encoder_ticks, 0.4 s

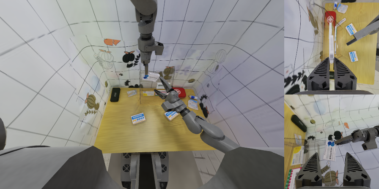R joints -88 -49 -12 -126 -50 -1 -19, 465 -88 319, 85 53 4, 7 -18 98, 115. L joints -78 4 130 -83 -80 48 -43, 553 -3 364, 13 -4 -99, -99 -3 -13, 18. Base. Head 0 53. Camera 53 25 745, 60 1 -80, 1 -100 0
1051,1486,1909,610,1476,2042,1836,115,1166,2097,3532,1107,1143,2592,1564,18,0,0,2048,2048,2654

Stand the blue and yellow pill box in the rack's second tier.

1040,1482,1913,604,1480,2039,1834,116,1162,2092,3531,1108,1145,2599,1570,14,0,0,2048,2048,2653
